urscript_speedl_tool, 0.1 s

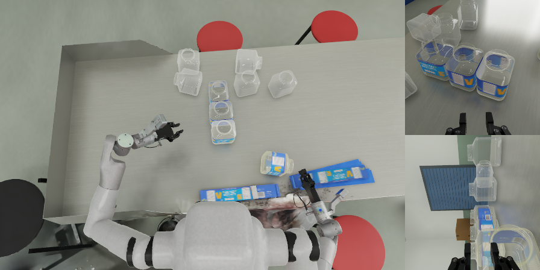R 442 1167 205, -30 0 95, -1 100 0, 27. L -121 1064 384, 76 48 44, 49 2 -87, 27. Camera 1279, -1 95 32, 100 1 0

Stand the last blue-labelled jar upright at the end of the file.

speedl(in_tool([0.000, 0.000, 0.000, 0.00, 0.00, 0.00]), a=5) # right
rq_move(152) # right
speedl(in_tool([-0.068, -0.135, -0.196, 0.30, 0.29, -0.14]), a=5) # left
rq_move(155) # left
